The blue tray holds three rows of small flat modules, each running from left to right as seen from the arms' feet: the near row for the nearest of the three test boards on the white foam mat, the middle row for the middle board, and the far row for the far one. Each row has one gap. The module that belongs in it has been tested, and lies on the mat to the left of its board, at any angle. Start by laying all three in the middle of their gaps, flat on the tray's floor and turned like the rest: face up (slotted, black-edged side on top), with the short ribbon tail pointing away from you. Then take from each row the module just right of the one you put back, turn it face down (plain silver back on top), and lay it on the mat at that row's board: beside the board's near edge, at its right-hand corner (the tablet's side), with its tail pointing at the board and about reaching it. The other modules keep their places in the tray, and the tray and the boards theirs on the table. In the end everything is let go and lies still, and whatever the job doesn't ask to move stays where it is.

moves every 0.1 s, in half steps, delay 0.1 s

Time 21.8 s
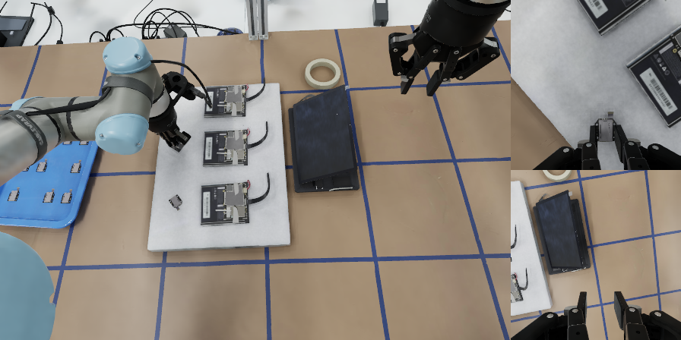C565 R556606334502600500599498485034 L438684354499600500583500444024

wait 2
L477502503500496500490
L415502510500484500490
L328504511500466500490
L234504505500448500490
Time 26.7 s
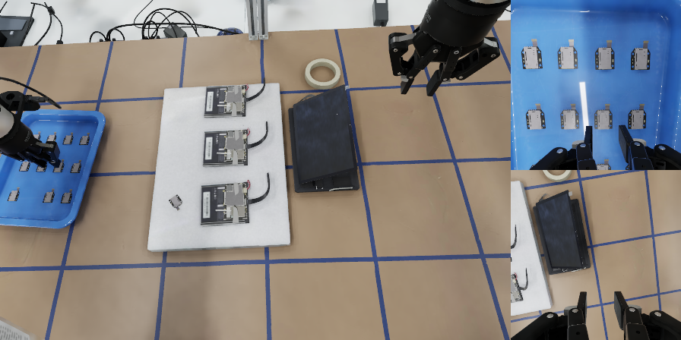C565 R556606334502600500599498485034 L357685344500600500600500497034

L499492501
L499494501
hold
hold
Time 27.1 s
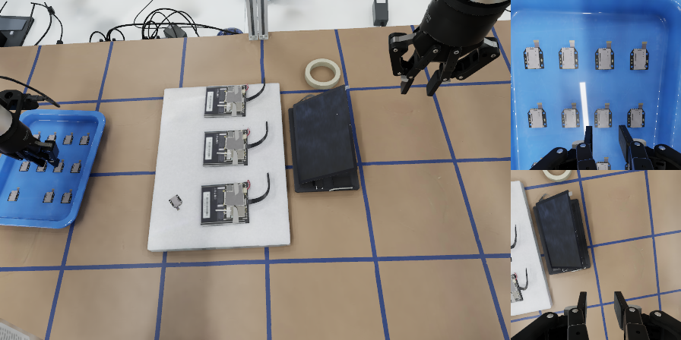C565 R556606334502600500599498485034 L357684344500600500600500497034

hold
L503502500500502500500
L511502500500508500500
L524502501500518500500
L541502501500530500500
L559502499500544500500
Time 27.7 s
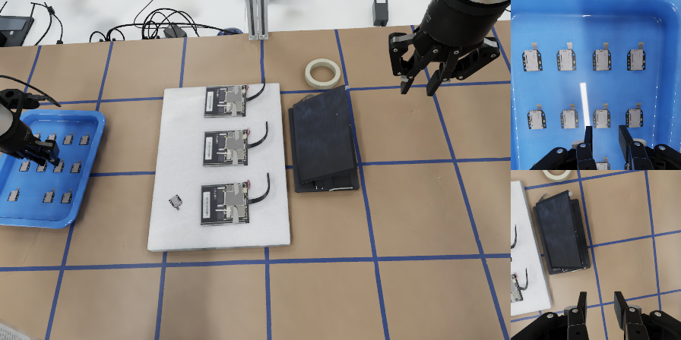C565 R556606334502600500599498485034 L358684344500600500600500494034

L576502499500556500500
L593502496500568500500
L606502494500580500500
L619500490499588499500
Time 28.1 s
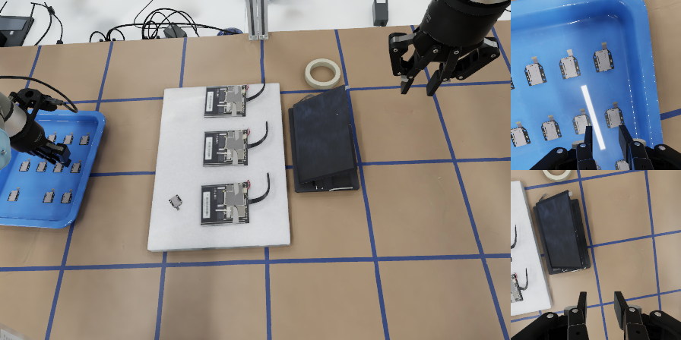C565 R556606334502600500599498485034 L368684344500600500595500469034

L628500485499598499500
L637500479500604500500
L644502475500612500500
L648502468500616500500
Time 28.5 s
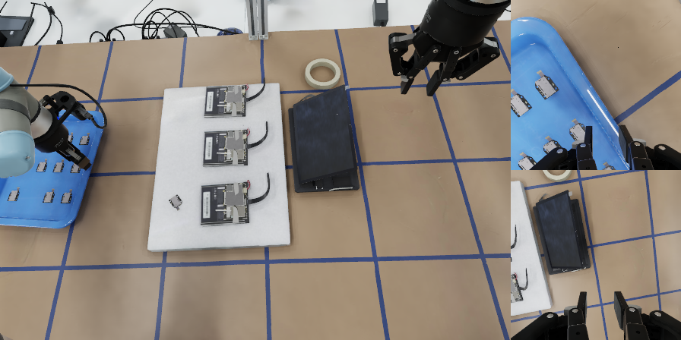C565 R556606334502600500599498485034 L381683343500600500578500438034

L649502464500620500500
L651502456500622500500
L649504452500622500500
L646504447500622500500
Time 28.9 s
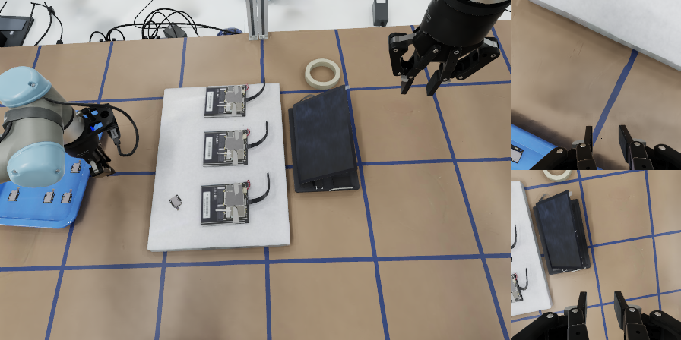C565 R556606334502600500599498485034 L401683338500600501533500406034

L640504444500622500500
L633504440500618500500
L628504437500614500500
L618504436500610500500
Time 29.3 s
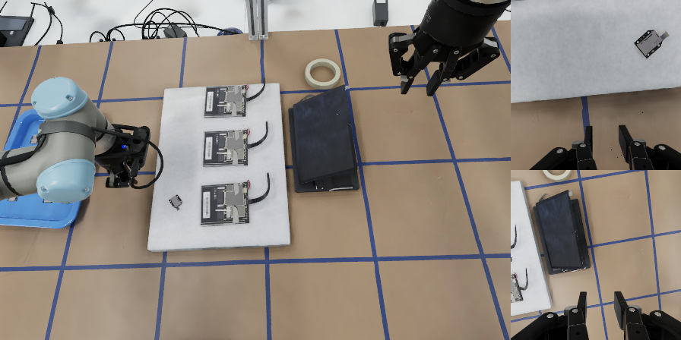C565 R556606334502600500599498485034 L418684332500600501483501401034

L609504436500602500500
L598504439500596500500
L588504443500586500500
L574504449499576501500
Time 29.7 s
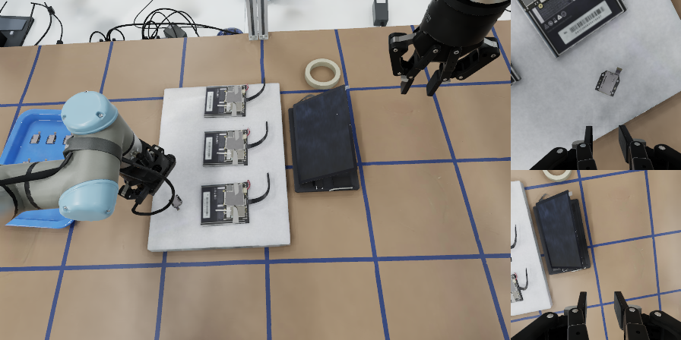C565 R556606334502600500599498485034 L429684325500600501448501415034

L563504455499564501500
L549504464499550501500
L535504473500536500500
L521504481500522500500
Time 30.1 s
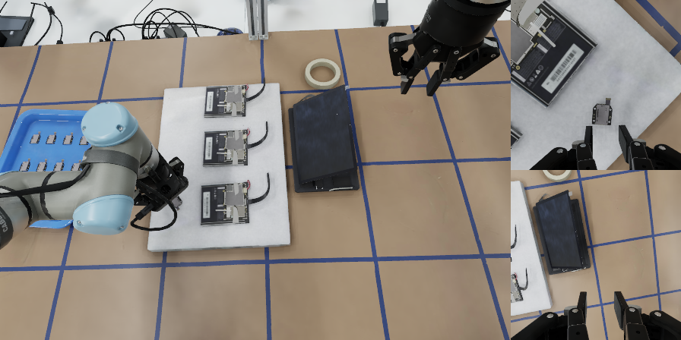C565 R556606334502600500599498485034 L437684320500600500426500433034

L511504488500514500500
L507504493500508500500
L504504496
L503502497
